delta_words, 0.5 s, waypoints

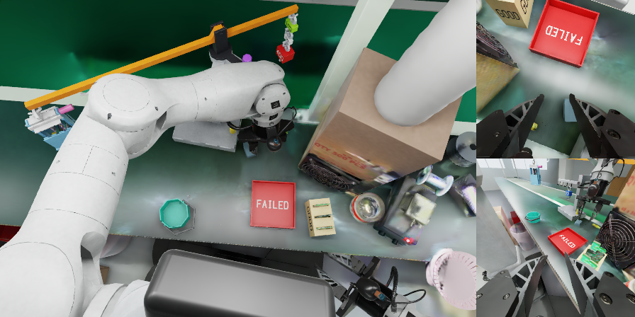R 195 770 -25, -66 51 55, 64 0 77, 36. L 80 852 267, 7 96 -26, -96 0 -28, 51. Camera 907, 0 96 28, 100 0 0

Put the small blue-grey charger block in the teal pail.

R right 0 tipaway 0 close 1 L left 45 up 3 away 24 tipaway 7 tipleft 2 close 1
